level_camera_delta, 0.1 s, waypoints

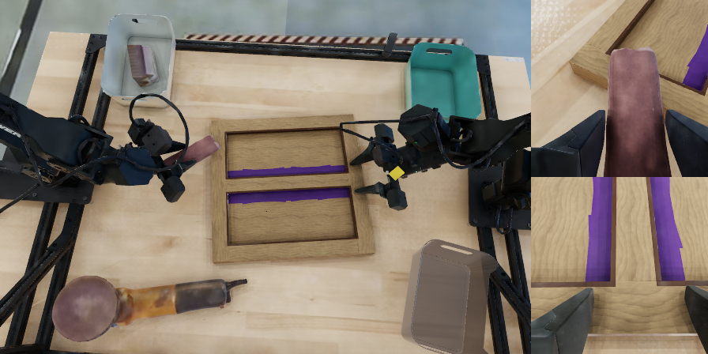R 207 761 293, -71 70 -5, -6 0 100, 57. L -157 721 324, 65 63 43, 54 1 -84, 38. Camera 795, 1 93 36, 100 -1 0

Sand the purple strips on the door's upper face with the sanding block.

R500500500500500499499 L579497457500529499462
